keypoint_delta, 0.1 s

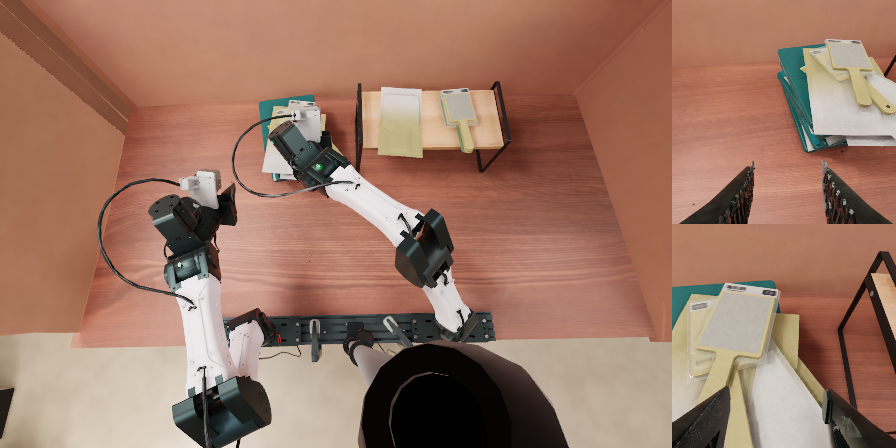R -74 681 464, 1 55 84, 100 -4 1, 50. L -277 657 307, 10 44 89, 99 0 -11, 40. Camera 900, -2 95 31, 100 2 0

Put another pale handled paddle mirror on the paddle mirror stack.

R443515485523477517514482503 L500500500496500500504500500
